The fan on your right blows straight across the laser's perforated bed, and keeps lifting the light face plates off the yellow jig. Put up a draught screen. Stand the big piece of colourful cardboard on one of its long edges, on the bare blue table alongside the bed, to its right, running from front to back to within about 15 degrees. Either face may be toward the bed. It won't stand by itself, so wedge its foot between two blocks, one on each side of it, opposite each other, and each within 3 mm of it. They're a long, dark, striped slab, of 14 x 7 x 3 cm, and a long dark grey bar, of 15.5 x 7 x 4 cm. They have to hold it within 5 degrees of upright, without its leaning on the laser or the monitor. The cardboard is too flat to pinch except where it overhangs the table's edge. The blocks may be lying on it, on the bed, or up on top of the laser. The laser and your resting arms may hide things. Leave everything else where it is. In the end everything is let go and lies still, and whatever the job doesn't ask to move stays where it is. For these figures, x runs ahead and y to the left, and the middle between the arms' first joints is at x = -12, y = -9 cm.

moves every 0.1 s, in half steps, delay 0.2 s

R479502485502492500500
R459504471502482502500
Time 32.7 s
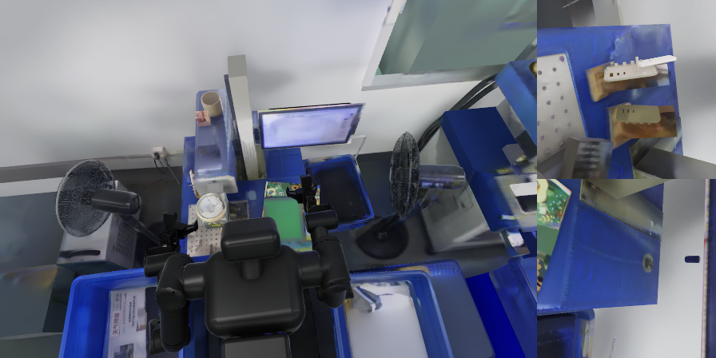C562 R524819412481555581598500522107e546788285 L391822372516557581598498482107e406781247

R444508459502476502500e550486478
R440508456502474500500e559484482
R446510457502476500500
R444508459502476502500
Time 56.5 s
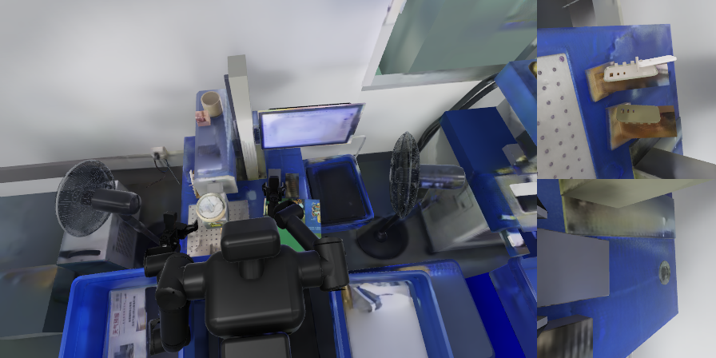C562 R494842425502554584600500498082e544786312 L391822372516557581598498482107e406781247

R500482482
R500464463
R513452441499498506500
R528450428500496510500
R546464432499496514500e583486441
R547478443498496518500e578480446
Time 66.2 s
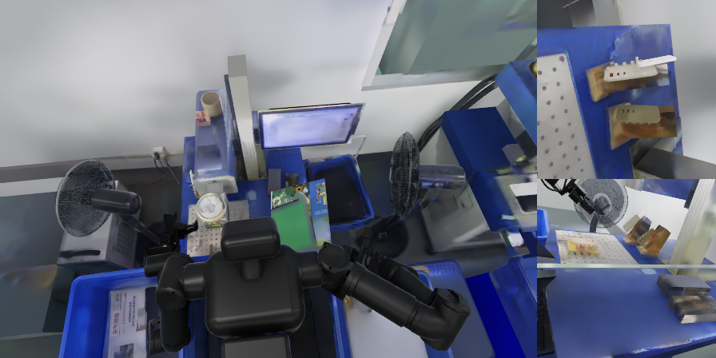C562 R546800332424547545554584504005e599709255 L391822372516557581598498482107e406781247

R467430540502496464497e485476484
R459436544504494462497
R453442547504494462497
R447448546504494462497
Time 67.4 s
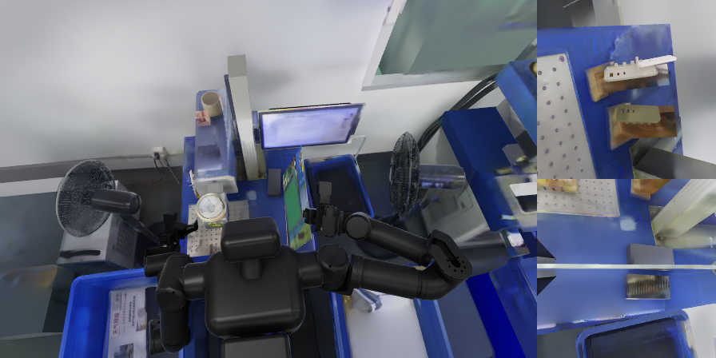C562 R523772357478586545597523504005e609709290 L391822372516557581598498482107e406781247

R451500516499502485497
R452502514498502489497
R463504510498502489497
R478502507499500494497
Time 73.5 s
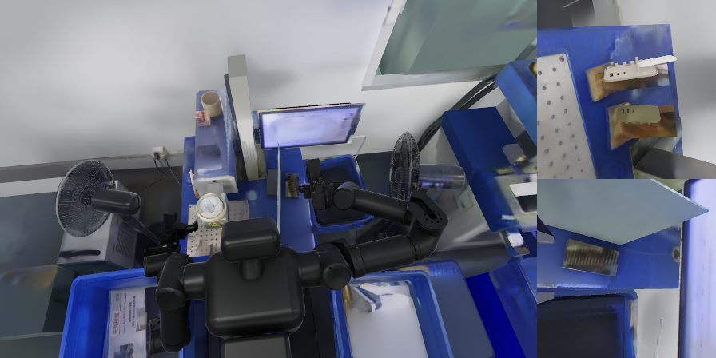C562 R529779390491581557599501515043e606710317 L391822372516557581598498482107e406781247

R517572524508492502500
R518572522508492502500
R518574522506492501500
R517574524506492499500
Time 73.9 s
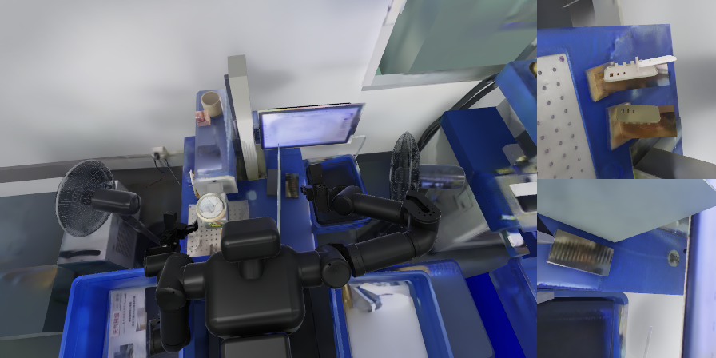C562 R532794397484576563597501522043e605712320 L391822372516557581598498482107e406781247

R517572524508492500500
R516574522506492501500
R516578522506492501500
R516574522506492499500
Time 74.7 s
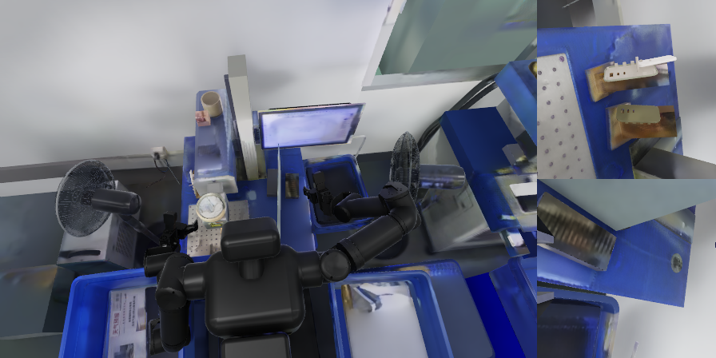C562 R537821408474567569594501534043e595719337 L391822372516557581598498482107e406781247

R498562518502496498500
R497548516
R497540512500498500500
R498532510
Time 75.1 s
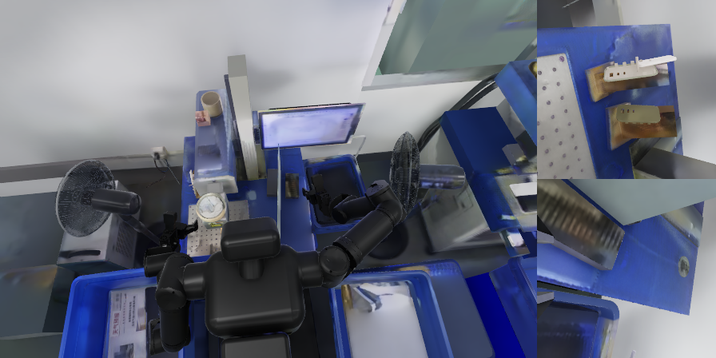C562 R537833413471565570593500538043e589727344 L391822372516557581598498482107e406781247

R498526508502498500500
R499520506
R501518506
R498514508
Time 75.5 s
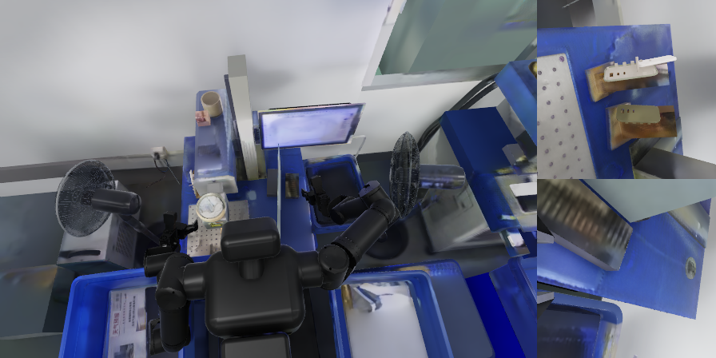C562 R536839415470565570592500539043e585732346 L391822372516557581598498482107e406781247

R499514506
R499514506500498502500
R499512506
R501506504
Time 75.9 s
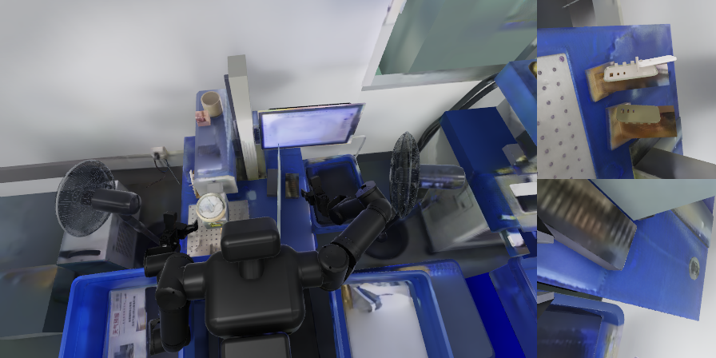C562 R536842416470564570592500540043e583735347 L391822372516557581598498482107e406781247

hold
hold
hold
R488504508500500500460
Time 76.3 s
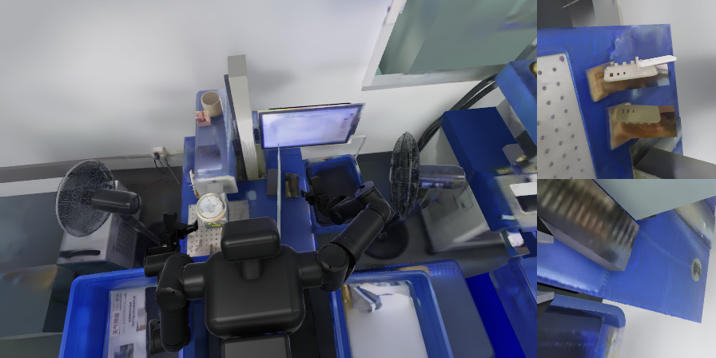C562 R536844416469564570592500540043e582736347 L391822372516557581598498482107e406781247

R474510517500500500460
R466510517500500500469
R468510513500500498489
R472506506
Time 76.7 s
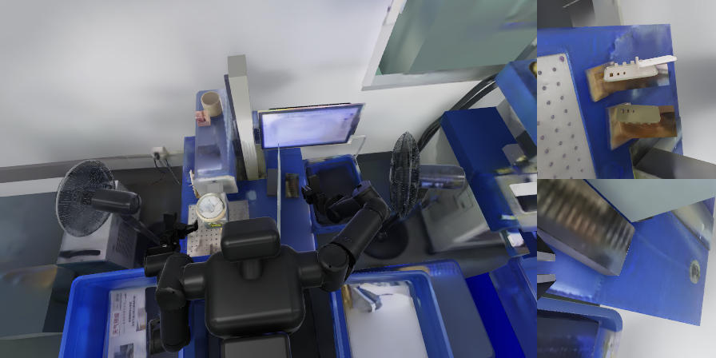C562 R533844419469564570592501540006e580737348 L391822372516557581598498482107e406781247

R473504502
R484502500
R484502498
R486502499
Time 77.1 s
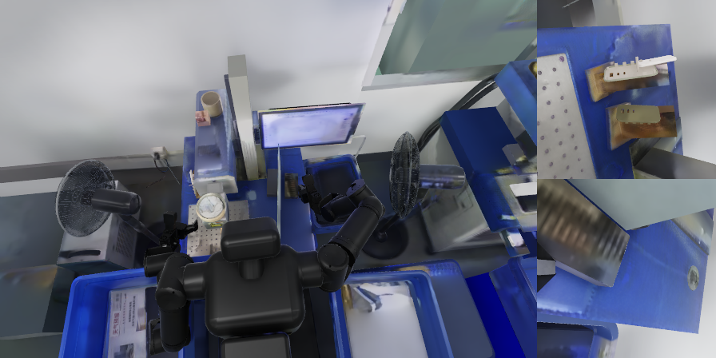C562 R527845420470564571592500540000e576739351 L391822372516557581598498482107e406781247

R482500500
R486500499
R488502499
R486502499
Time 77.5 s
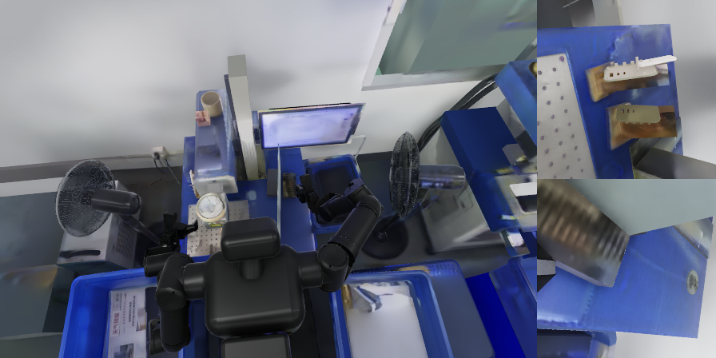C562 R525845421470564571592499540000e575739351 L391822372516557581598498482107e406781247

R482500498
R486500499
R492500498
R494500499
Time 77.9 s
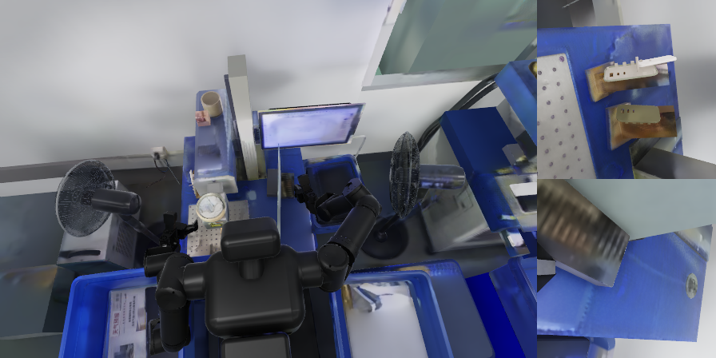C562 R523845421470564571592499540000e574739352 L391822372516557581598498482107e406781247

R496500499
R496502499
R496502499
R496500499
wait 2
R513488488
R529476480
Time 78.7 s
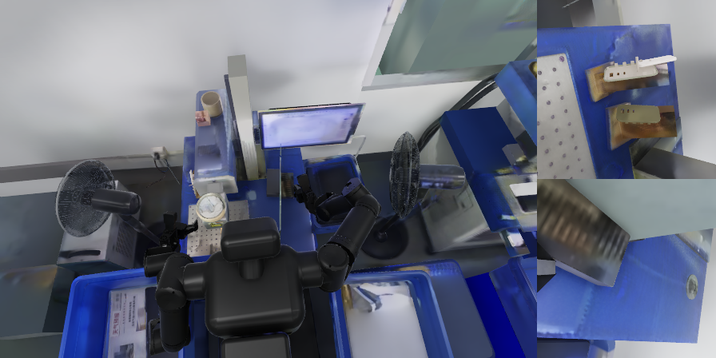C562 R522845421470564571592499540000e574739352 L391822372516557581598498482107e406781247

R539472480
R542474485
R526484492
R515494499
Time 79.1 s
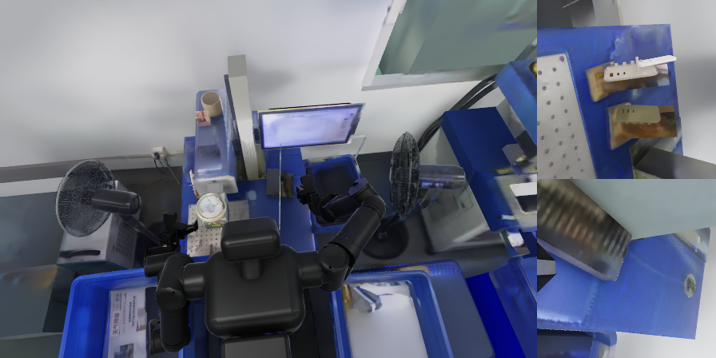C562 R526841417469564570591500541000e579736350 L391822372516557581598498482107e406781247

R506500501
R506500501
R506500501
R504500501
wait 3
R512486482500500500540
R522470464500500500540
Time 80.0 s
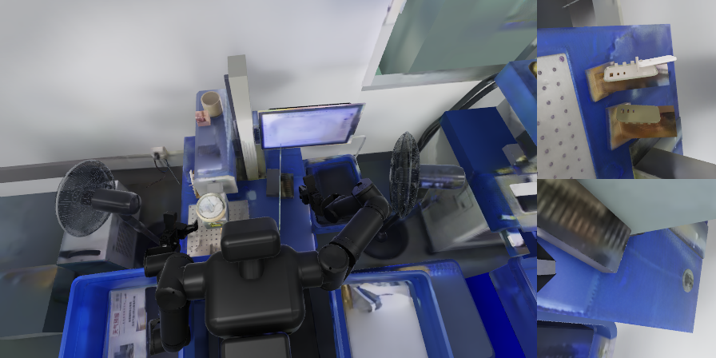C562 R528840416469564570592500540000e581733349 L391822372516557581598498482107e406781247

R534454446500500500540
R536442438500500502540
R532450448500502502540
R523460460500502502540
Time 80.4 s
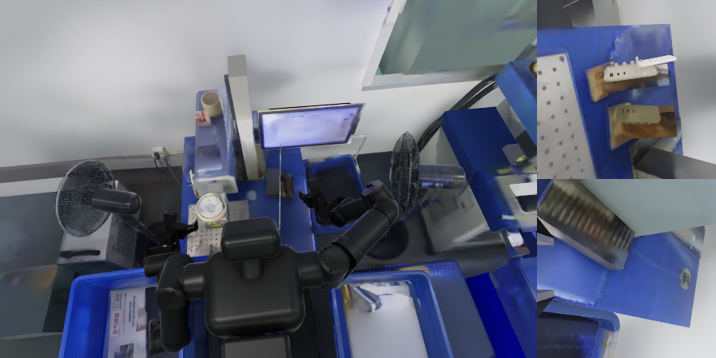C562 R533833408469564570591499541046e588728344 L391822372516557581598498482107e406781247

R509478479500500500539
R505492495500500500526
R498498502500498500513
hold
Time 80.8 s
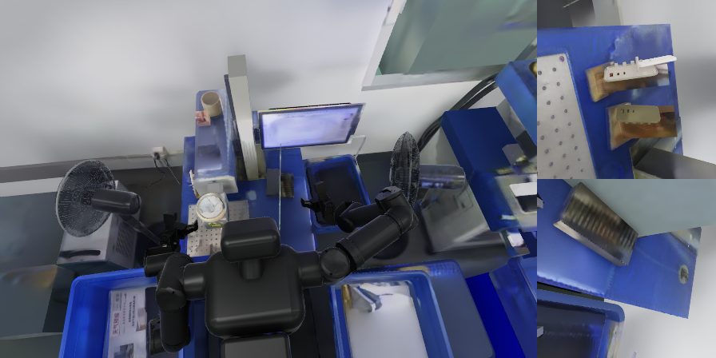C562 R538827401470564570592500540099e595723336 L391822372516557581598498482107e406781247

hold
hold
hold
hold
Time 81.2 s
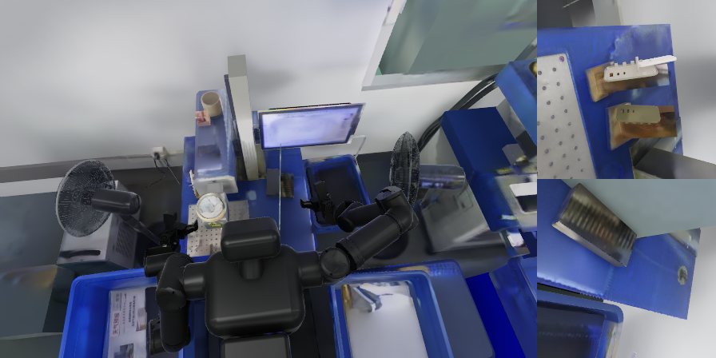C562 R538827401469564570592500540107e595723336 L391822372516557581598498482107e406781247

hold
hold
hold
hold
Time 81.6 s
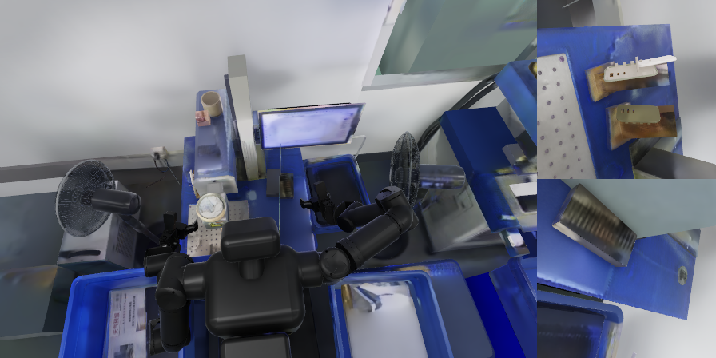C562 R537827401469564570592500540107e595723336 L391822372516557581598498482107e406781247

hold
hold
hold
hold
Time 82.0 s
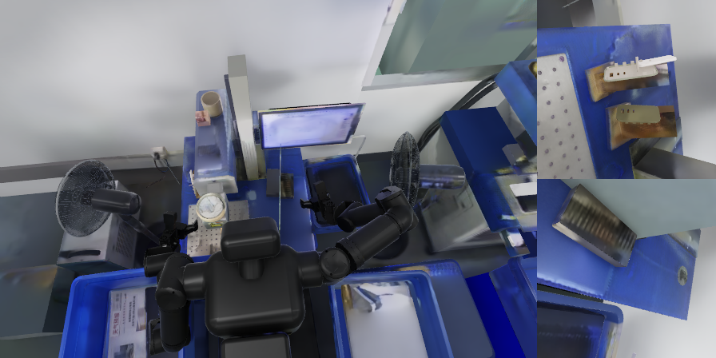C562 R537827401469564570592500540107e595723336 L391822372516557581598498482107e406781247

done
